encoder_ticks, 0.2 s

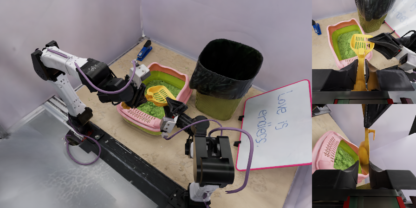R joints 35 85 21 79 -54 -55, 225 -6 213, 2 99 14, 40 -13 91, 27. L joints -85 72 77 -62 -56 -52, 153 54 271, 85 -21 -49, -25 -97 -1, 24. Camera -272 -337 938, 50 39 -78, 61 -79 0
2445,3015,2283,2945,1436,1422,27,1083,2869,2923,1341,1408,1459,24

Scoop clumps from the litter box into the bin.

2445,3015,2283,2945,1436,1422,20,1083,2869,2923,1341,1408,1459,0
